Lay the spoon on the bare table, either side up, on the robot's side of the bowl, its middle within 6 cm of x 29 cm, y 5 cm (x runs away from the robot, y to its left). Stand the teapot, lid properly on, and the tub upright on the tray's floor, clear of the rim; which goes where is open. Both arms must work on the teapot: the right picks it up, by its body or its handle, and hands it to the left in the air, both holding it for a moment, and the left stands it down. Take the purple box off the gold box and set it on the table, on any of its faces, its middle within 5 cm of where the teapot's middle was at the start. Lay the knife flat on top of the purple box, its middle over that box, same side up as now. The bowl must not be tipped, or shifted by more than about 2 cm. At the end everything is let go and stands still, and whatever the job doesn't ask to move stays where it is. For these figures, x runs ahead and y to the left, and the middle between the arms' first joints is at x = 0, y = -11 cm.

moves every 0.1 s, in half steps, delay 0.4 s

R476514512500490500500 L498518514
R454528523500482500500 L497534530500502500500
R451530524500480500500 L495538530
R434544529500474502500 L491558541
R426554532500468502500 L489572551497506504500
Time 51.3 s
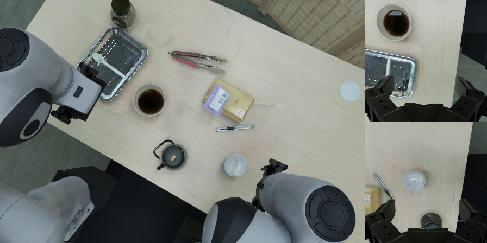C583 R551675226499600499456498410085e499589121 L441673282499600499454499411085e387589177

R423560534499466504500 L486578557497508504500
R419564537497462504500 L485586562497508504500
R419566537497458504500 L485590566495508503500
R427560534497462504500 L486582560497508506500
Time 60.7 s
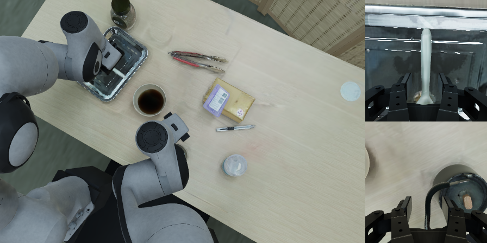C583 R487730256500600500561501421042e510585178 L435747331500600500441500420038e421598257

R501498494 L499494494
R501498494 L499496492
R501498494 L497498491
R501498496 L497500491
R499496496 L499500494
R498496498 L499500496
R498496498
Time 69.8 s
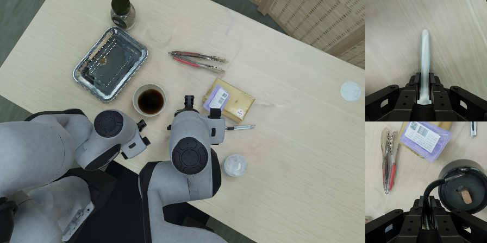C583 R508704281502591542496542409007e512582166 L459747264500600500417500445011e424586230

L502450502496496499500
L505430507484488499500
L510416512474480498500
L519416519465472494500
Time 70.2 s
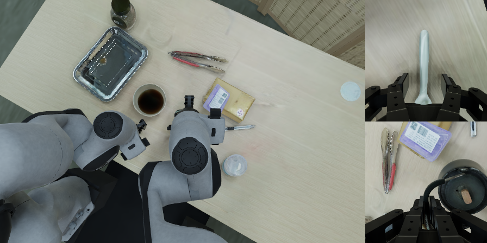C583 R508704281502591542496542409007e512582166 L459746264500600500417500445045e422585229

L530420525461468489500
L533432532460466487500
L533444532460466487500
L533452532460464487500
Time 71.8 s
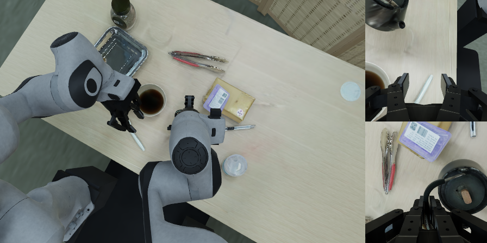C583 R509704281502591542496542409007e512582166 L469711271538579452462466414045e408581219

L547476546471454477500
L551476547472454475500
L551478545474454475500
L556486538476454476500
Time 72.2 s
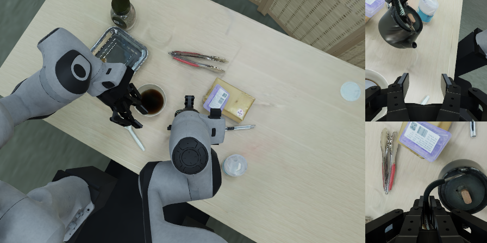C583 R509704281502591542496542409007e512582166 L474705273556567451477456413045e408581222

L559494532476454476500
L556510520481464483500
L553522511486474487500
L554534503493486495500
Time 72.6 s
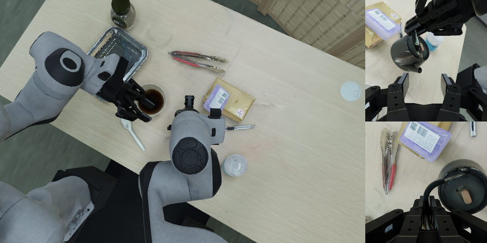C583 R509704281502591542496542409007e512582166 L481699278574553459491447416045e407582222

L556540503496492497500
L543540509
L541542511
L538540515
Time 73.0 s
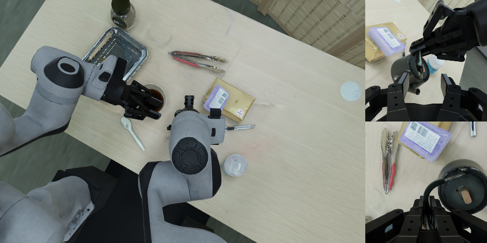C583 R509704281502591542496542409007e512582165 L488697278585542468500440420045e408582222

L540540517
L535536518
L533536520
L533534522
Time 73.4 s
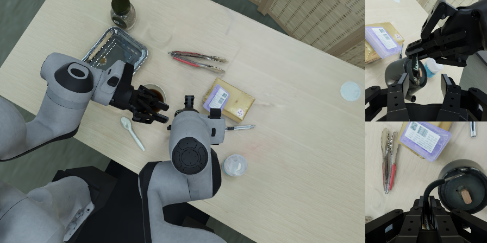C583 R509704281502591542496542409007e512582165 L492699276586541468500438422045e410582223

L535534522
L537534520
L539536521
L533534522
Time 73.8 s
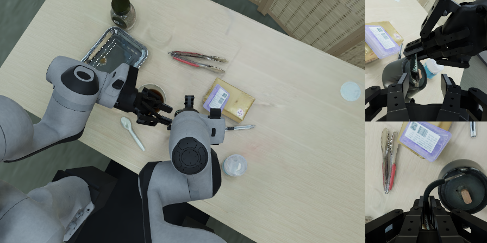C583 R509704281502591542496542409007e512582165 L495700274586541468501438422045e411582224

L528532525
L524530528
L522528528
L522526528
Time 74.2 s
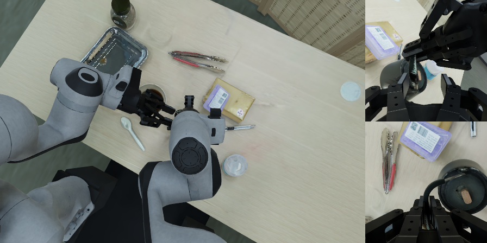C583 R509704281502591542496542409007e512582165 L497701274586541468501438422045e412582225

L522526528
L519526521
L512526514
L503524507
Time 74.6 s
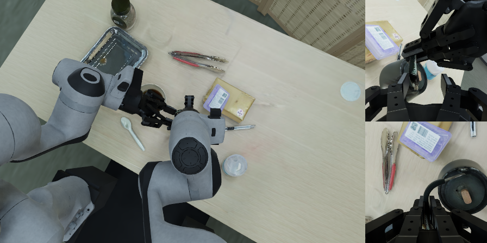C583 R509704281502591542496542409007e512582165 L498702274586541468501438422045e413583226

L498516502
L494504499
L494494499
L496490499
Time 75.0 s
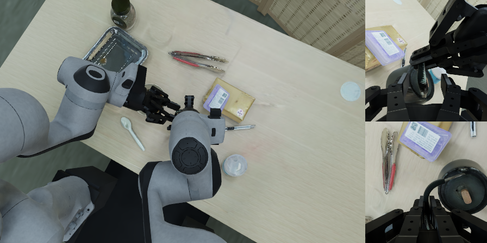C583 R509704281502591542496542409007e512582165 L501704277586541470501440420045e415584229

L496488499
L496488497
L497488495
L499488496
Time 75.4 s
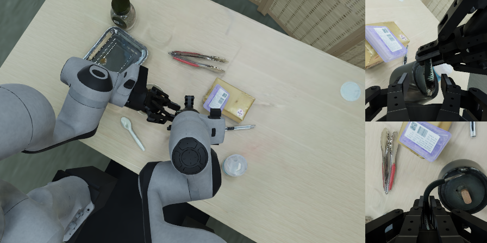C583 R509704281502591542496542409007e512582165 L501706277586541469501439421045e417585231

L499490494
L497490493
L497494493
L495498493
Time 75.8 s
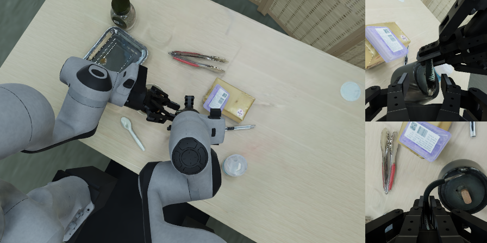C583 R509704281502591542496542409007e512582165 L501706278586541470502439421045e417584231

L495500493
L495502493
L497500495
hold
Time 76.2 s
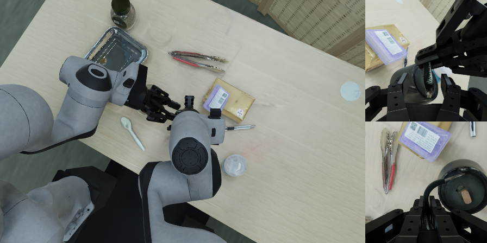C583 R509704281502591542496542409007e512582165 L501705278586541470501440420045e416584230

hold
hold
L502500500500500500460
L500500500500500500460
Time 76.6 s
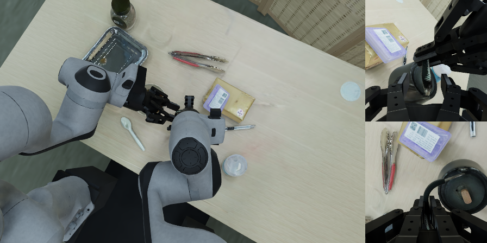C583 R509704281502591542496542409007e512582165 L500705277586541470501439421045e416584230

L500500500500500500460
L500500500500500500471
L500502502500500502487
L500502502502500500489
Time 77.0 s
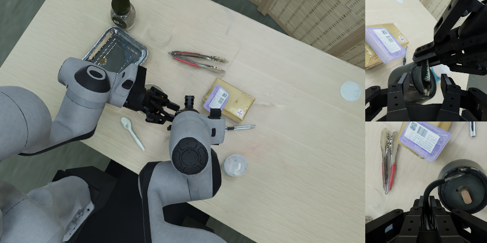C583 R509704281502591542496542409007e512582165 L500705277586541470501439421037e416584230

L500502502502502500489
L500502502502502500489
hold
hold
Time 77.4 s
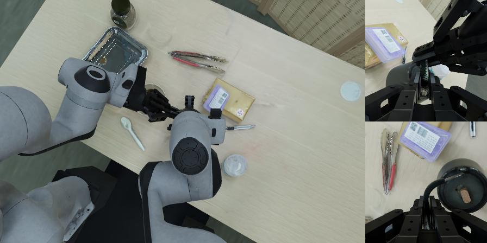C583 R509704281502591542496542409007e512582165 L500705276586541470502438421011e416584230

hold
hold
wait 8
R500500500500500500540
R500500500500500500540
